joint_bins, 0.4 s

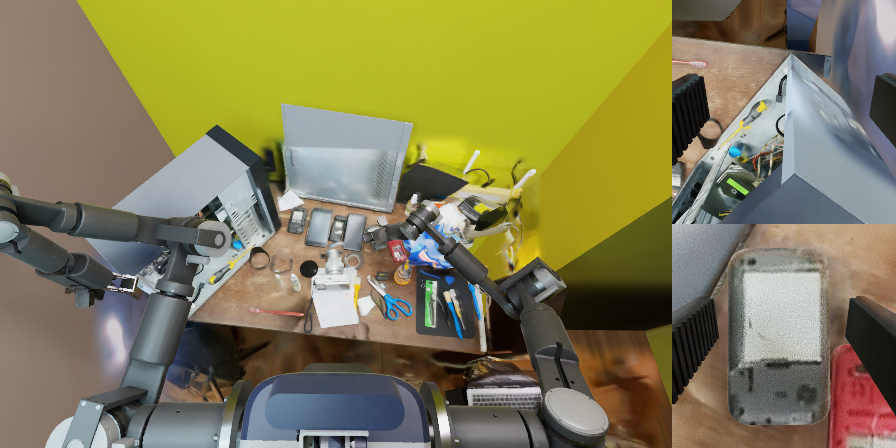R joints -41 75 38 -83 35 82 28, 599 -133 27, 41 16 -90, 34 -94 -1, 64. L joints -11 102 -116 -101 134 149 -60, 262 477 406, -1 -2 -100, -2 100 -2, 75. Camera 38 -2 1213, 45 1 -89, 1 -100 0

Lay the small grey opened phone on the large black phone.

126 129 127 132 127 125 127 197 128 128 128 128 128 128 128 255
